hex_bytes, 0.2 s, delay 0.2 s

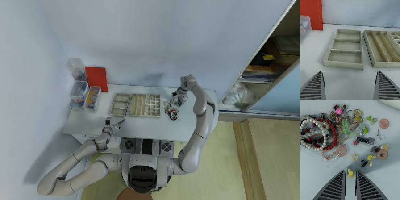R 283 1198 738, 2 100 0, -33 0 94, 23. L -255 1152 557, 9 63 77, 100 -7 -6, 119. Camera 1220, 1 84 55, 100 -1 0

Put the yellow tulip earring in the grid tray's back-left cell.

7FE7FF812800800800CD680080080080080080001D
